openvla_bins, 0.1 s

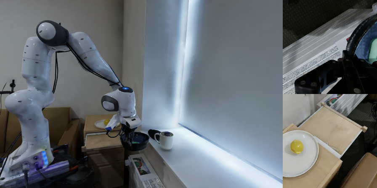R -63 297 795, 4 93 36, 21 -36 91, 8. Camera 568, 2 -99 -13

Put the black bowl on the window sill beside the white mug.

136 128 119 128 133 129 0
